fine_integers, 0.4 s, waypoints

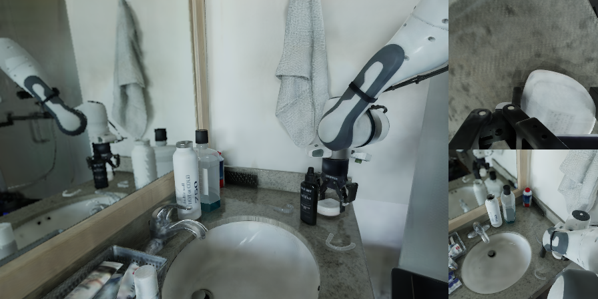R 369 -328 21, -1 0 -100, -92 40 1, 67. Camera 264 448 402, 54 -81 -25, -84 -55 -3
36893,-32838,2116,17164,-26209,-114,6651

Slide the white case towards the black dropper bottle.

35411,-32555,2325,22147,-22260,-13,5164
